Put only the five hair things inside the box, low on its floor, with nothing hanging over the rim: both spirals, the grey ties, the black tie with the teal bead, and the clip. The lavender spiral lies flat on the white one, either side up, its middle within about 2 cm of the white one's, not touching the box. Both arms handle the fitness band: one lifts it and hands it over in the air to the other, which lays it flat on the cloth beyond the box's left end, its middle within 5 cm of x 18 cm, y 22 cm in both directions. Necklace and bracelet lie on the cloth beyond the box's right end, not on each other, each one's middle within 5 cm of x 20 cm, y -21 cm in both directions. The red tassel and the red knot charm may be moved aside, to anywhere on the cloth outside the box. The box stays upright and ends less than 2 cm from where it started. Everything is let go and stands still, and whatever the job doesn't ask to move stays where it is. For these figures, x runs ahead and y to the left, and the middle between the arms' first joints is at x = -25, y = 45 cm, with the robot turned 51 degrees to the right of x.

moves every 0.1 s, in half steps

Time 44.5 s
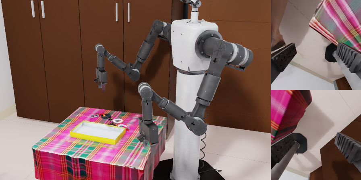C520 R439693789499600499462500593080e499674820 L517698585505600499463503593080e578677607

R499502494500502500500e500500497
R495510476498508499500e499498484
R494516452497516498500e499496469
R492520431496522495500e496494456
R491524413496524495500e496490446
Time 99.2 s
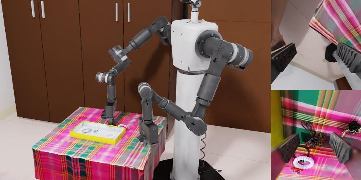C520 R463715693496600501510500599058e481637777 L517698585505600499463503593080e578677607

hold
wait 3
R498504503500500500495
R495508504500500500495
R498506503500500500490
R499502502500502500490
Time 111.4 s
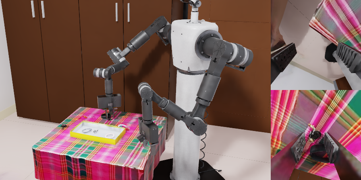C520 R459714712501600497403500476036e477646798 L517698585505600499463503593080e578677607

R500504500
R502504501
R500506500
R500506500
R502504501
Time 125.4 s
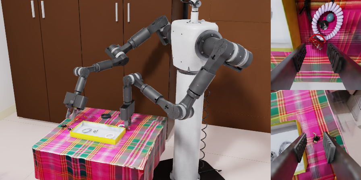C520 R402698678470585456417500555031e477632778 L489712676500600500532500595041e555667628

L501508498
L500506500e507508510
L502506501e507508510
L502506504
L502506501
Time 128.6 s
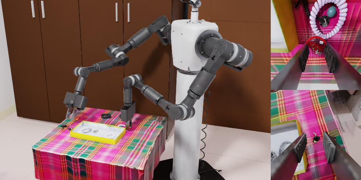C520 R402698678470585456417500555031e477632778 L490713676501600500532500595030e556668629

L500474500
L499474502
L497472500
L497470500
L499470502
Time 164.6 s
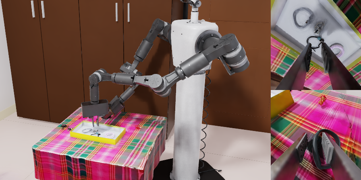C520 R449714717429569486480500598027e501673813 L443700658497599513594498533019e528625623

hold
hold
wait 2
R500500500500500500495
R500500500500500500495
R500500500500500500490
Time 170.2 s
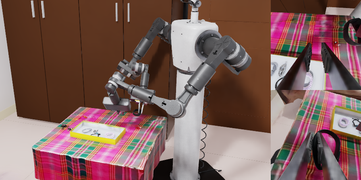C520 R507691679486576436401491510009e495667803 L482688678516573566597501475019e548651601

L597460502530528510500e560542455
L576470496523522510500e547530465
L546484495514512505500e530518480
L517496498e513508493
hold
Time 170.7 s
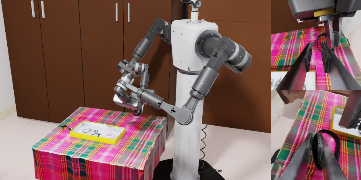C520 R507691679486576436401491510009e495667803 L496683678522564573592511462019e557657594

hold
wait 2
L502506507
L504510511
L506510512
L504510511
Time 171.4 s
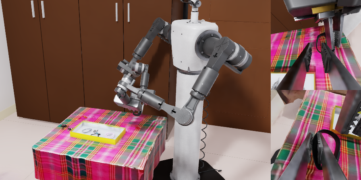C520 R507691679486576436401491510009e495667803 L497684679522564573592511463019e558658595

L504510511
L503508510
L503508510
L504506508
L504506508
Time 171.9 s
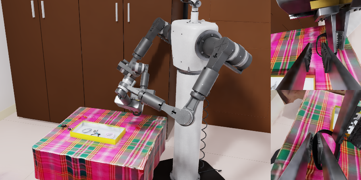C520 R507691679486576436401491510009e495667803 L498686681522564573592511463019e558659596

L502506507
L502504507
L502504504
L502504504
L502504504
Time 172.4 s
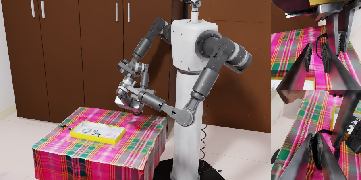C520 R507691679486576436401491510009e495667803 L498687683522564573592511463019e559660597

L501504506
L501504506
L502502504
L502502504
L502504504
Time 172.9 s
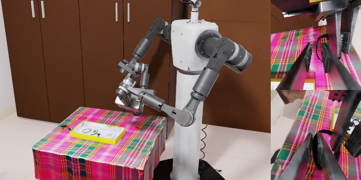C520 R507691679486576436401491510009e495667803 L498688684522564573592511463019e559660597

L502504504
L502502504
L502502504
L500504503
L500502503
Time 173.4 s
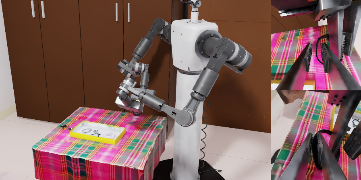C520 R507691679486576436401491510009e495667803 L498689685522564573592511463019e559661598

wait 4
L500502503
L502502504
L502502504
hold
L502502501500500500495
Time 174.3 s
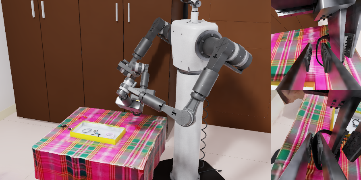C520 R507691679486576436401491510009e495667803 L499690685522564573592511462017e559661598

L500502500500500500495
L500500500500500500492
L500500500500500500493
L500500500500500500495
L500500500500500500495
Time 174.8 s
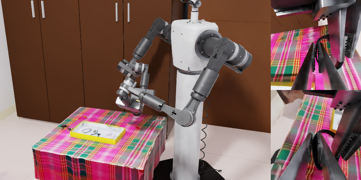C520 R507691679486576436401490510009e495667803 L499690685522564573592511462005e559661598

L500500500500500500496
hold
hold
hold
L500500500500500500505
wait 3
R500500500500498500514
R500500500500500500510
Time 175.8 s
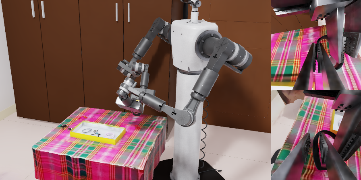C520 R507691678486575436401490510019e495666803 L499690685522564573592511462004e559661598

hold
hold
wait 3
R501492508
R503482515
R505478516
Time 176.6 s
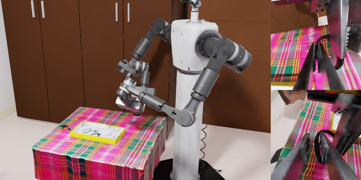C520 R508688680486575436401490510019e494666803 L499690685522564573592511462004e559661598

R504478518e475482509
R501478518e470478510
R497484513
R500484513500500500540
R502480517500500500540
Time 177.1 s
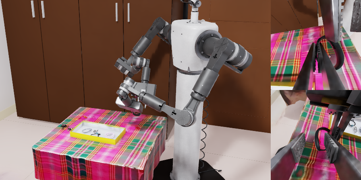C520 R509683684487575436401491510046e489662805 L499690685522564573592511462004e559661598

R502478517500500500540e473476509
R502478517500500500523e468470508
R498478519499498502508
R501478518
R501480518
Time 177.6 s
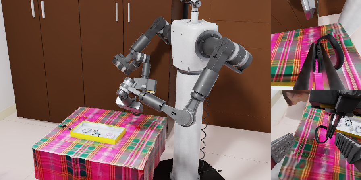C520 R510677689487575435401492510079e484658807 L499690685522564573592511462004e559661598

R500486510e469466501
R496494505
hold
hold
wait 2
L493522457498482496500e532514474
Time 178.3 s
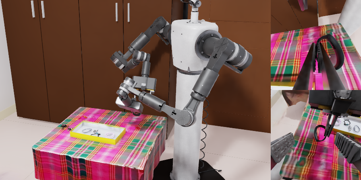C520 R510676690487575435401491510079e481654807 L498690684520564574593511465004e562662596

L486572351493442487500e609538420
L498604264487416480500e669542382
L517584291487434485500e647522404
L520540402490474493500e569506457
L509512479
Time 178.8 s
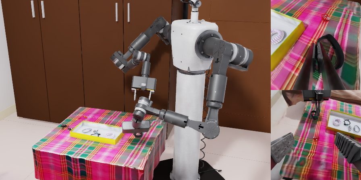C520 R510676690487575435401491510079e481654807 L499707646493570571599499511004e588668579

hold
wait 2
L502512501
L502524501
L502528501
L500524503
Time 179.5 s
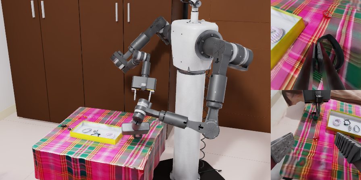C520 R510676690487575435401491510079e481654807 L498710646492570571599500511004e588669580

L500518503
L502516501
L502512501
L502510501
L500504500500500500514
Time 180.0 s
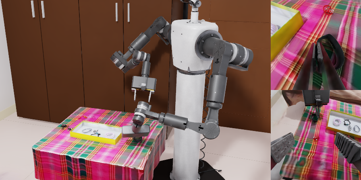C520 R510676690487575435401491510079e481654807 L498713647492570571599500511008e588669581

L500502500500500500513
hold
hold
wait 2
L500488500
L500476500
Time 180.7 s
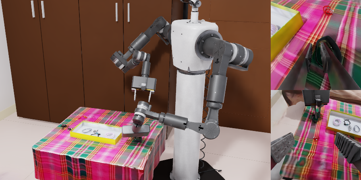C520 R510676690487575435401491510079e481654807 L498713647493570571599500511017e588669581

L500472500
L498472499
L498472499
L498470499
L498482499
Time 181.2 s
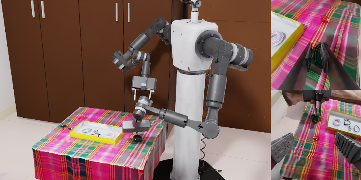C520 R510676690487575435401491510079e481654807 L499706648493569572599499510017e587668580

L498484499500500500527
L500476500500500500527
L498478499502500501512
L500492497
hold
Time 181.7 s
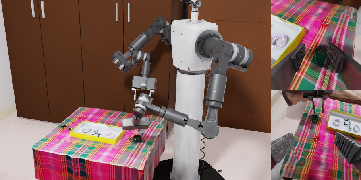C520 R510676690487575435401491510079e481654807 L499702648493569572599499510044e587667579

hold
hold
hold
hold
hold
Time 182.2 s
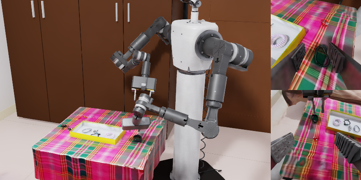C520 R510676690487575435401491510079e481654807 L499702647493569572599499510044e587667579

hold
hold
hold
hold
hold
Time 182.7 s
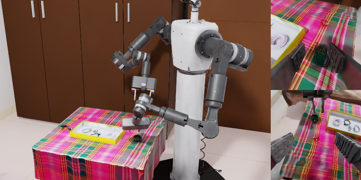C520 R510676690487575435401491510079e481654807 L499702647493569572599499510044e587667579

hold
hold
hold
hold
hold
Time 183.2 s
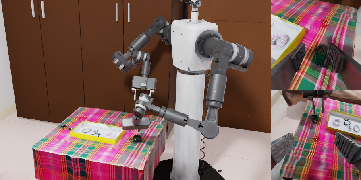C520 R510676690487575435401491510079e481654807 L499702647493569572599499510044e587667579

done
